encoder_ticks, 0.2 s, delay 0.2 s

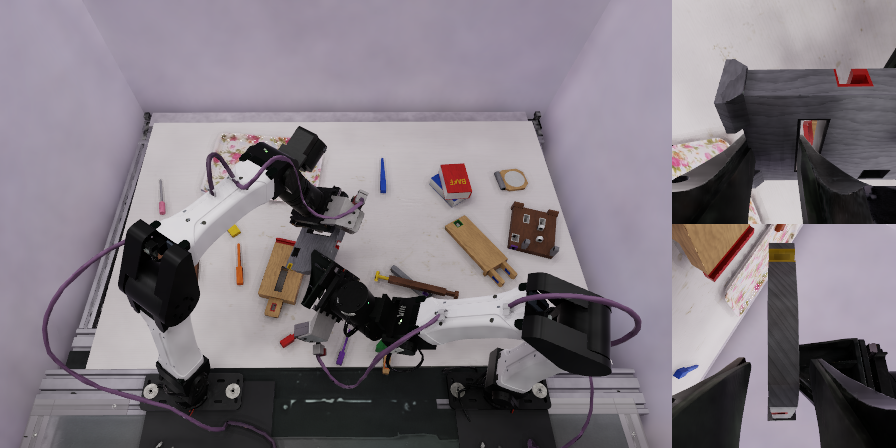R joints 73 86 38 22 25 -100, 218 47 146, 65 64 -40, -1 54 84, 42. L joints -34 102 91 -59 26 77, 307 43 159, 1 -54 -84, -90 37 -24, 32. Camera -189 24 952, 53 -1 -85, 0 -100 0
2876,3028,2475,2302,2332,906,42,1657,3211,3088,1375,2349,2923,32

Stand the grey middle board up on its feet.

2874,3033,2480,2301,2329,907,41,1657,3216,3089,1375,2349,2923,0
